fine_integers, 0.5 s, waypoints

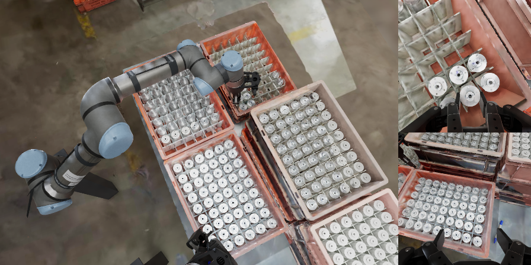R 375 -362 420, 52 2 -85, 0 -100 -2, 88. L 847 32 102, 14 -14 -98, -70 -72 0, 35. Camera 370 -273 1265, 19 24 -95, 78 -63 0
37549,-36177,41994,-30031,18,-8429,8758,84674,3163,10152,28252,-11439,2904,3467

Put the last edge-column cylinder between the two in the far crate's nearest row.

37551,-36177,41997,-30031,18,-8430,8760,84762,3139,10075,28240,-11487,2971,4967
